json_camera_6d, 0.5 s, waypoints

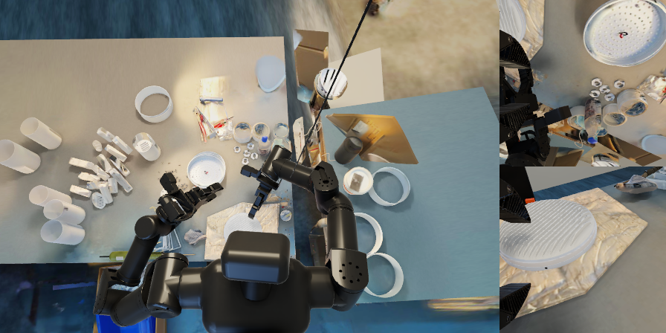R 19 210 1384, -33 80 49, 36 -37 86, 71. L -132 97 1206, 52 -17 83, 58 -65 -50, 43. Camera 1434, 0 -31 -95
{"right": {"position": [0.019, 0.210, 1.384], "rotation": [-0.871, -0.462, 0.165, 0.360, -0.373, 0.855], "gripper": 0.071}, "left": {"position": [-0.132, 0.097, 1.206], "rotation": [-0.628, -0.740, 0.240, 0.577, -0.650, -0.495], "gripper": 0.043}}

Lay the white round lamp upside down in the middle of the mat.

{"right": {"position": [0.021, 0.181, 1.332], "rotation": [-0.871, -0.466, 0.157, 0.371, -0.413, 0.832], "gripper": 0.071}, "left": {"position": [-0.132, 0.097, 1.206], "rotation": [-0.629, -0.740, 0.240, 0.577, -0.651, -0.494], "gripper": 0.044}}
